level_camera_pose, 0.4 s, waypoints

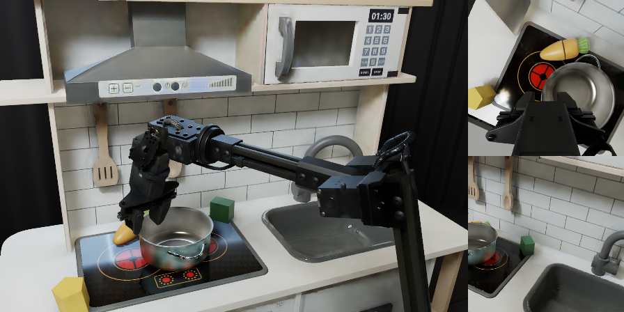R -119 332 554, -23 95 22, 67 -1 74, 30. Camera 480, 1 38 93, 100 -4 0
R470583389477595522567499574030

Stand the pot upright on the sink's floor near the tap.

R470595389478595521568499573030
